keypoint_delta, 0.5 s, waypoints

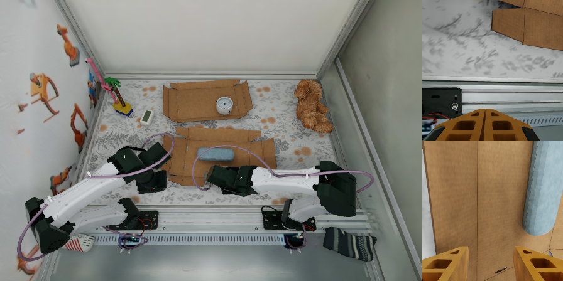R 66 873 336, -12 85 50, 0 -51 86, 35. L -183 814 270, 17 98 3, 98 -17 12, 0. Camera 946, 0 87 50, 100 0 0

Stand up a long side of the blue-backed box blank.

R520502452473486520477485507 L500500500
